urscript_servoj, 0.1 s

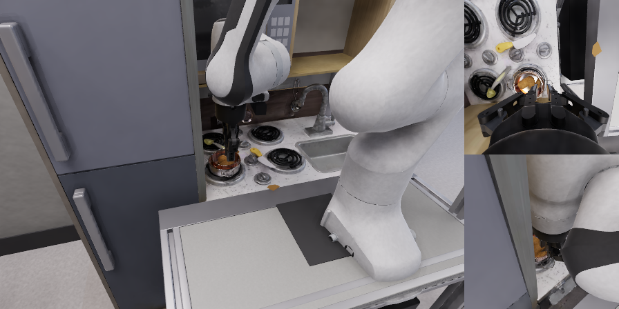R joints 10 -6 27 -167 8 162 81, 285 198 173, 2 1 -100, -99 12 -2, 23. Camera -308 359 588, 79 -22 -57, -27 -96 0
servoj([0.1740, -0.1015, 0.4752, -2.9079, 0.1356, 2.8334, 1.4207])
rq_move(186)

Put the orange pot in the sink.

servoj([0.1564, -0.0427, 0.4838, -2.8875, 0.0879, 2.8588, 1.4640])
rq_move(185)
